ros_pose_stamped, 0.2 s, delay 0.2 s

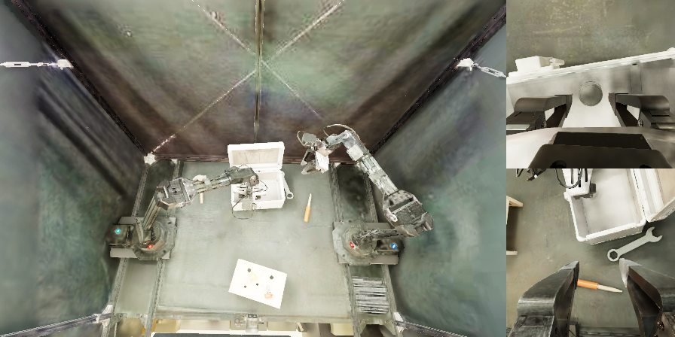R 252 -197 291, -18 58 -80, 96 -8 -28, 43. L 193 23 61, -17 1 -99, 7 100 0, 48. Camera -175 8 1137, 44 0 -90, 2 -100 1
right_pose: {position: {x: 0.2525, y: -0.1970, z: 0.2910}, orientation: {x: -0.724, y: -0.612, z: -0.122, w: 0.294}}
right_gripper: {position: 0.0428}
left_pose: {position: {x: 0.1934, y: 0.0234, z: 0.0612}, orientation: {x: -0.034, y: -0.996, z: -0.002, w: 0.084}}
left_gripper: {position: 0.0484}

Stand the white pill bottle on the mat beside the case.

right_gripper: {position: 0.0437}
left_pose: {position: {x: 0.1899, y: 0.0266, z: 0.0440}, orientation: {x: -0.033, y: -0.995, z: -0.007, w: 0.090}}
left_gripper: {position: 0.0496}
